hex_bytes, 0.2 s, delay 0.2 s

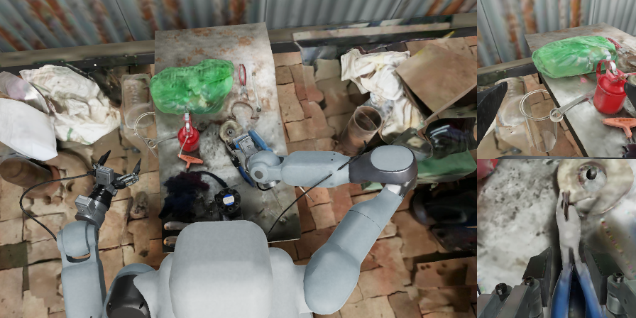R -2 1235 473, -28 84 46, 85 -1 53, 32. L -353 1047 398, 25 27 93, 96 2 -27, 101. Camera 1276, 0 94 34, 100 0 0

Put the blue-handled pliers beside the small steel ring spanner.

7DC802844800800800AD2800800800800800800000
